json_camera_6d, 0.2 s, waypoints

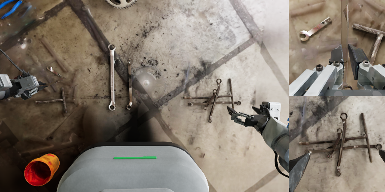R 374 43 610, -5 -40 92, 100 1 6, 101. L -440 -47 689, 20 -15 97, 38 92 6, 11. Camera 789, 6 4 -100
{"right": {"position": [0.374, 0.043, 0.610], "rotation": [0.029, -0.917, -0.398, 0.998, 0.006, 0.059], "gripper": 0.101}, "left": {"position": [-0.440, -0.047, 0.689], "rotation": [0.904, -0.355, -0.238, 0.379, 0.923, 0.063], "gripper": 0.011}}

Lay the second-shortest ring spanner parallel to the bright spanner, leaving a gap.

{"right": {"position": [0.374, 0.043, 0.610], "rotation": [0.027, -0.917, -0.398, 0.998, 0.005, 0.058], "gripper": 0.101}, "left": {"position": [-0.408, -0.044, 0.692], "rotation": [0.877, -0.416, -0.240, 0.443, 0.894, 0.068], "gripper": 0.000}}
